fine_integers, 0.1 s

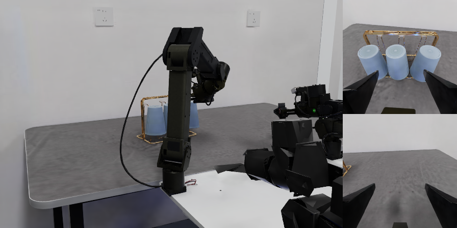R 239 -313 121, 97 -4 -24, -5 -100 -4, 94. L 362 79 167, 83 21 -52, 23 -97 -2, 88. Camera -806 684 449, 88 -41 -24, -42 -91 0
23945,-31274,12116,-24750,1006,-19303,9397,36238,7930,16729,-26099,-2850,-14662,8841

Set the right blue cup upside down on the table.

23945,-31274,12117,-24750,1006,-19303,9397,37905,4886,16848,-26104,-3500,-13992,8284
